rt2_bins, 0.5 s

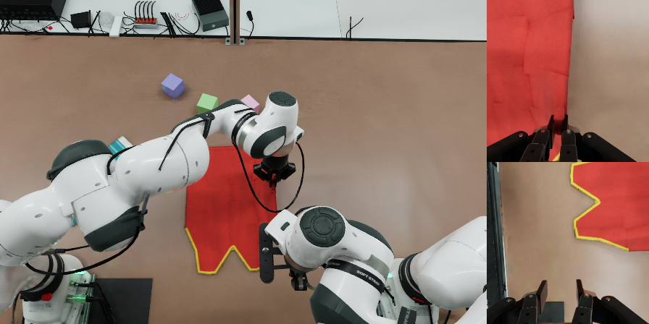R 4 -154 243, -1 0 -100, 100 2 -1, 41. L 287 -125 95, -23 -2 -97, 4 -100 1, 12. Camera -147 -15 1145, 44 -1 -90, 1 -100 2

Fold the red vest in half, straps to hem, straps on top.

0 128 128 128 128 128 128 139 127 179 181 75 126 129 254
